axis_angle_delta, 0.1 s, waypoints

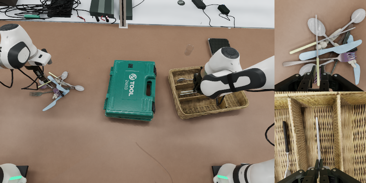R 453 -377 49, -1 1 -100, -98 -18 0, 5. L 491 465 46, -18 -12 -98, -79 -57 21, 16. Camera -2 2 903, 45 -5 -89, 0 -100 6

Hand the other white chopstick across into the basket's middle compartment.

right position: 0.1 0.0 -0.1; rotation: -0.23 -0.89 -0.39 0.4; gripper: 0.0
left position: 0.2 0.2 -0.5; rotation: 0.92 -0.36 0.13 0.2; gripper: 1.7
